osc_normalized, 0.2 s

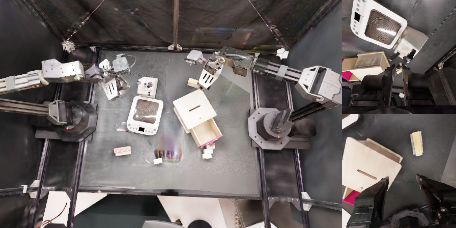R 156 -136 168, 0 17 -98, 87 -49 -9, 54. L 103 189 237, 18 -47 -86, 94 34 1, 8. Camera -236 -2 996, 28 1 -96, 4 -100 0

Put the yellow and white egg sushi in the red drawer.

[0.180, 0.046, -0.013, -0.035, 0.045, 0.065, -0.79, 0.000, 0.000, 0.000, 0.000, 0.000, 0.000, 0.77]
